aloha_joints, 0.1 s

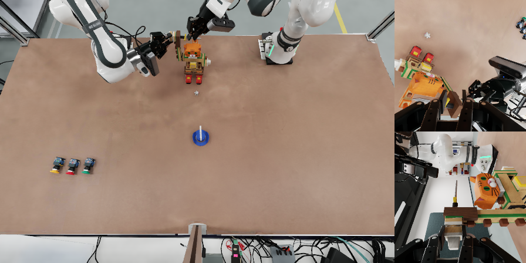R joints 30 -2 2 -153 81 88 -62, 132 -118 287, -65 76 -4, 2 -3 -100, 31. L joints -81 -17 10 -143 -16 157 -85, 182 -9 338, 3 -56 -83, 48 -72 50, 30. Camera 826 28 928, -33 -2 -94, 0 100 -2
[-1.420, -0.296, 0.172, -2.489, -0.282, 2.741, -1.492, 0.34, 0.517, -0.032, 0.035, -2.676, 1.419, 1.530, -1.085, 0.35]

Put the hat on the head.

[-1.401, -0.271, 0.179, -2.456, -0.215, 2.713, -1.405, 0.33, 0.517, -0.031, 0.035, -2.676, 1.419, 1.530, -1.085, 0.00]
